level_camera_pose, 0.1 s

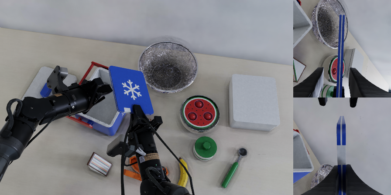R -30 740 343, -23 1 97, 56 -82 14, 8. L -116 691 374, 63 54 56, 57 -81 14, 32. Camera 963, 0 89 46, 100 0 0
R493685336477501597556418514008 L471673344563554556557419514032

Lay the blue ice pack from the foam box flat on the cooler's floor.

R492685336477501597556418514000 L475674346563554556557419514032
